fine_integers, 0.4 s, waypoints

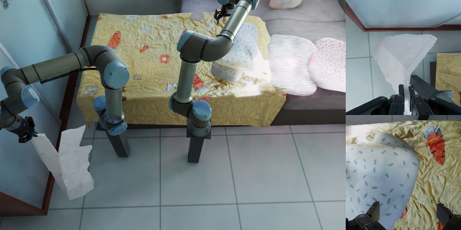R 596 -418 928, 0 0 -100, -12 99 0, 88. L -310 530 926, 18 0 -98, 98 4 18, 9. Camera -801 -195 2011, 52 4 -85, 9 -100 0
59567,-41834,92774,1919,-31343,41,8759,-31001,52970,92627,20780,21744,1941,897

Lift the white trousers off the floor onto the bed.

59562,-41824,92778,1915,-31359,37,8760,-31002,52970,92620,20776,21742,1941,36
